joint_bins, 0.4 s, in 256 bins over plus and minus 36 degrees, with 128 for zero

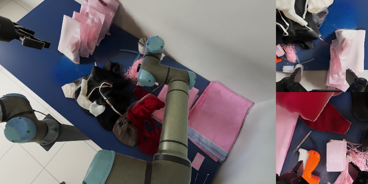R joints 111 -53 73 -112 -89 -1, 632 37 106, 1 3 -100, -39 92 2, 88. L joints 72 -127 112 -104 -81 -14, 375 415 423, 49 1 -87, 1 100 2, 88. Camera 301 -120 881, 25 18 -95, 59 -81 0

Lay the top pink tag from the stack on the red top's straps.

135 135 124 127 125 133 255 128 128 128 128 128 128 255
